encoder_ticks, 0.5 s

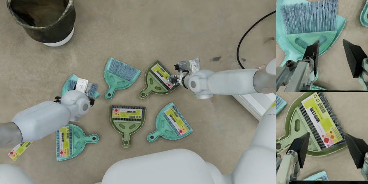R joints 9 48 -101 82 126 0 16, 473 -222 97, 40 17 -90, 0 -98 -19, 56. L joints -1 -51 83 -84 -100 25 -33, 458 175 96, 32 -4 -95, -44 -89 -11, 35. Camera 88 22 1473, 25 -5 -97, -20 -98 0
2149,2599,901,2977,3480,2053,2232,56,2040,1467,2991,1091,907,2328,1667,35

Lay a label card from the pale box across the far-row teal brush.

2185,2392,892,3152,3506,2106,2354,56,2063,1588,3013,1020,937,2264,1684,36
